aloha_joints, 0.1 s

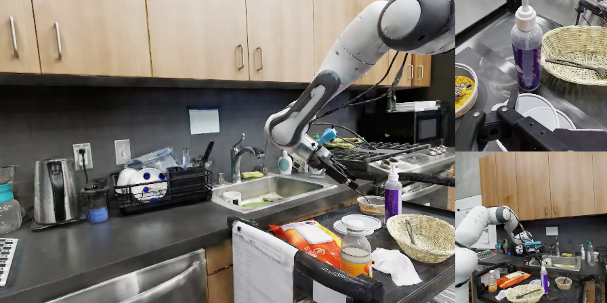R joints 9 37 -1 -90 -30 82 -28, 523 -63 151, -55 -59 -60, -72 70 -3, 88. Camera -117 631 382, 92 -38 -12, -39 -92 -6
[0.161, 0.644, -0.019, -1.574, -0.524, 1.434, -0.495, 1.00]

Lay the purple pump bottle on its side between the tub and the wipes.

[0.183, 0.693, -0.028, -1.549, -0.611, 1.402, -0.550, 1.00]
